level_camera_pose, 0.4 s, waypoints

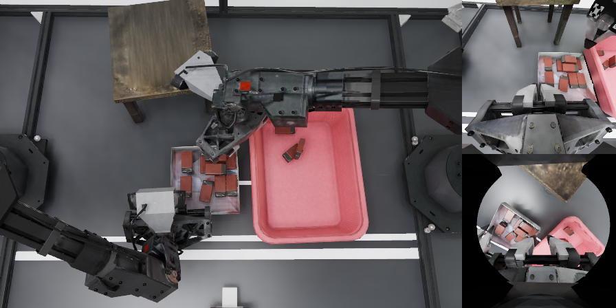R 14 692 243, 3 100 4, 72 -4 69, 28. L -110 741 140, -4 66 75, 100 -1 6, 2. Camera 795, 1 96 29, 100 -1 0
R504673311503600504572496569028 L472685285496566575600499506002

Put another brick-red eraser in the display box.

R523672319500600507530493595027 L472685285496566575600499506000
